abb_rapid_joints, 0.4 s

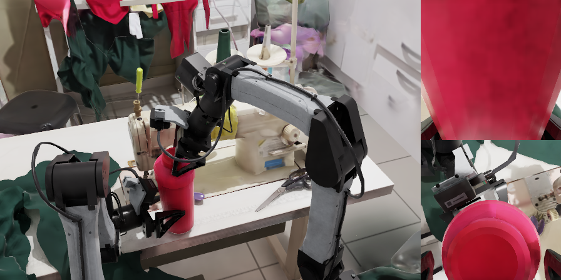R joints 27 93 92 -68 -23 -42, 291 -8 222, 12 49 -86, 96 -29 -3, 90. L joints -11 119 27 85 69 8, 294 11 83, 17 -98 -5, -99 -17 -2, 74. Camera -459 171 888, 74 -25 -63, -32 -95 0
T_ROB_R: MoveAbsJ [27.1,92.7,91.8,-68.0,-22.8,-41.6], vmax, fine, tool0;
T_ROB_R: g_MoveTo 89.8;
T_ROB_L: MoveAbsJ [-11.5,118.7,26.7,84.6,68.8,8.0], vmax, fine, tool0;
T_ROB_L: g_MoveTo 74.0;

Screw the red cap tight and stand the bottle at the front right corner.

T_ROB_R: MoveAbsJ [24.9,96.2,95.9,-72.1,-29.7,-56.8], vmax, fine, tool0;
T_ROB_R: g_MoveTo 73.5;
T_ROB_L: MoveAbsJ [-11.5,118.7,26.7,84.6,68.8,8.2], vmax, fine, tool0;
T_ROB_L: g_MoveTo 33.1;
